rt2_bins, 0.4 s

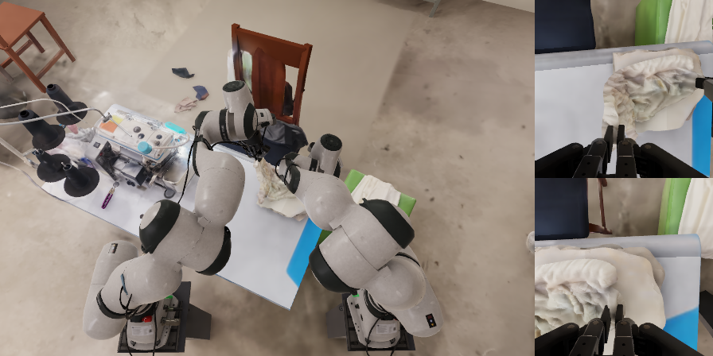R 430 -178 107, 7 12 -99, -45 -88 -14, 10. L 497 11 214, -13 -17 -98, -50 -84 21, 9. Camera -145 -40 1288, 46 1 -89, -1 -100 -2

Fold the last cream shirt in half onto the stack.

0 128 128 119 128 128 128 255 128 128 119 128 128 128 255
